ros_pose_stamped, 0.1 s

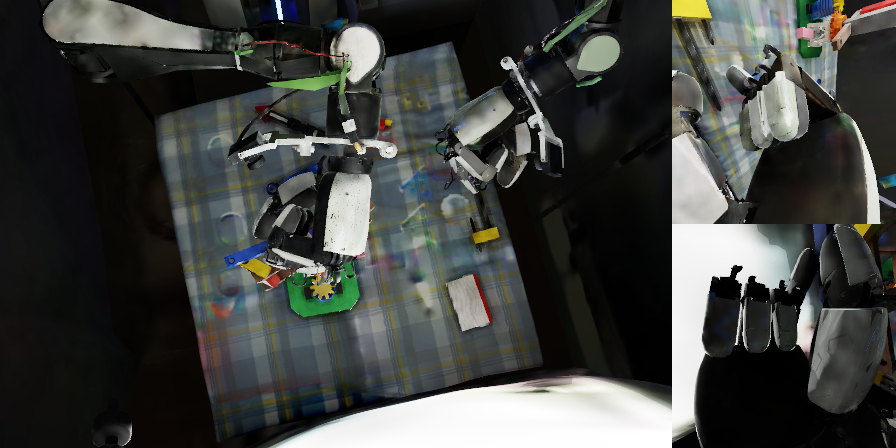R 507 -96 267, 7 -48 -87, -100 -6 -4, 10, tips 40 91 69, 40 55 75, 22 77 8, 37 76 -6, 51 75 -20. L 450 229 58, 26 1 -96, 2 -100 0, 25, tips 45 -95 68, 42 -42 69, 27 -70 9, 41 -69 -5, 55 -66 -17. Camera 666 -52 1104, -19 5 -98, 23 97 0
right_pose: {position: {x: 0.5066, y: -0.0958, z: 0.2671}, orientation: {x: 0.701, y: -0.668, z: 0.197, w: 0.157}}
right_gripper: {position: 0.0096}
right_thumb: {thumb_x: 0.0396, thumb_y: 0.0912, thumb_z: 0.0690}
right_index: {index_x: 0.0403, index_y: 0.0551, index_z: 0.0748}
right_middle: {middle_x: 0.0218, middle_y: 0.0774, middle_z: 0.0075}
right_ring: {ring_x: 0.0374, ring_y: 0.0759, ring_z: -0.0055}
right_little: {little_x: 0.0512, little_y: 0.0750, little_z: -0.0196}
left_pose: {position: {x: 0.4500, y: 0.2286, z: 0.0579}, orientation: {x: -0.991, y: -0.009, z: -0.133, w: 0.003}}
left_gripper: {position: 0.0254}
left_thumb: {thumb_x: 0.0446, thumb_y: -0.0950, thumb_z: 0.0677}
left_index: {index_x: 0.0423, index_y: -0.0424, index_z: 0.0689}
left_middle: {middle_x: 0.0266, middle_y: -0.0701, middle_z: 0.0086}
left_ring: {ring_x: 0.0411, ring_y: -0.0686, ring_z: -0.0049}
left_little: {little_x: 0.0550, little_y: -0.0662, little_z: -0.0174}

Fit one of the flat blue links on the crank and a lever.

right_pose: {position: {x: 0.5055, y: -0.0929, z: 0.2651}, orientation: {x: 0.696, y: -0.672, z: 0.193, w: 0.160}}
right_gripper: {position: 0.0000}
right_thumb: {thumb_x: 0.0396, thumb_y: 0.0914, thumb_z: 0.0690}
right_index: {index_x: 0.0404, index_y: 0.0547, index_z: 0.0749}
left_pose: {position: {x: 0.4502, y: 0.2286, z: 0.0580}, orientation: {x: -0.991, y: -0.010, z: -0.133, w: 0.002}}
left_gripper: {position: 0.0314}
left_thumb: {thumb_x: 0.0446, thumb_y: -0.0943, thumb_z: 0.0676}
left_index: {index_x: 0.0423, index_y: -0.0432, index_z: 0.0686}
